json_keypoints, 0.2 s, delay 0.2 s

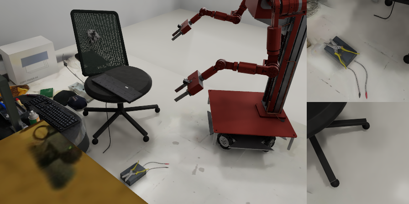R 602 -399 684, 73 2 -68, 0 -100 -2, 94. L 552 408 636, 74 2 -67, 1 -100 -2, 94. Base. Head 0 50. Camera 563 1748 1497, 8 -82 -56, -100 -10 0
{"right": {"points": [514.0, -401.5, 765.6, 601.9, -342.3, 685.4, 602.1, -456.3, 682.6]}, "left": {"points": [462.6, 406.0, 716.3, 552.3, 351.0, 635.2, 551.5, 465.0, 637.1]}, "base": [0.0, 0.0, 0.000], "head": [0.000, 0.878]}

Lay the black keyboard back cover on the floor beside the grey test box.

{"right": {"points": [513.9, -401.7, 765.6, 601.7, -342.4, 685.4, 602.2, -456.4, 682.7]}, "left": {"points": [462.4, 406.0, 716.1, 552.3, 351.0, 635.2, 551.5, 465.0, 637.1]}, "base": [16.9, -11.1, -0.040]}
